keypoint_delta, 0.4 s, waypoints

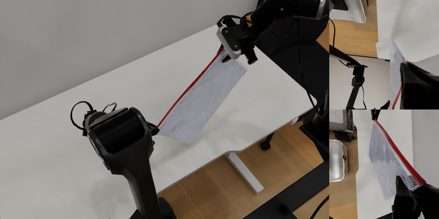R 169 678 679, -44 89 10, -47 -33 82, 20. L -37 837 524, 63 68 36, -58 11 81, 6. Camera 1064, 0 81 58, 100 0 0

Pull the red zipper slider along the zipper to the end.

R503499504492493520511506488 L492509493483508510507502483
